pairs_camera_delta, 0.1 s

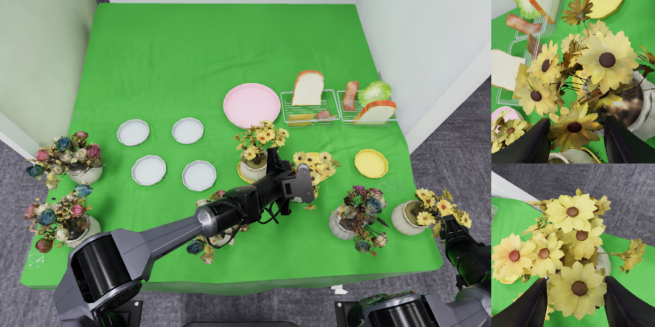R 487 169 690, 30 -26 92, 42 90 12, 40. L 119 23 738, 55 -26 80, 22 96 16, 38. Camera 855, 1 -47 -88

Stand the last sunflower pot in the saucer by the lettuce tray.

R: position x=+1 y=-15 z=-24 rotation rx=+1.0 ry=+0.4 rz=-0.4 grip=-40 | L: position x=+27 y=-28 z=+14 rotation rx=-0.1 ry=+1.7 rz=+1.1 grip=-38
